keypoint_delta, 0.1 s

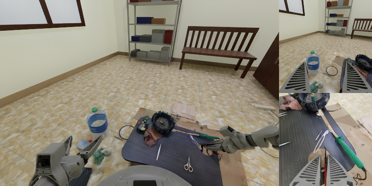R 467 706 435, -39 84 38, 70 1 71, 19. L -230 433 302, 0 34 94, 100 -3 1, 119. Base. Camera 727, 0 55 84, 100 -1 0

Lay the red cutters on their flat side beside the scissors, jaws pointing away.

R500504500503500504497499498 L500500500
